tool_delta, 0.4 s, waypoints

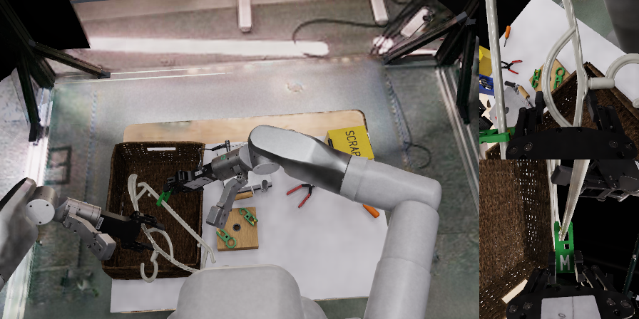R -180 972 359, -84 52 -14, -52 -85 -4, 21. L -225 1003 250, 84 51 -15, -44 51 -74, 49. Camera 1238, -2 91 41, 100 2 0

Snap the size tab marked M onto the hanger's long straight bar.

R501499502500501500479 L500499500500499499460
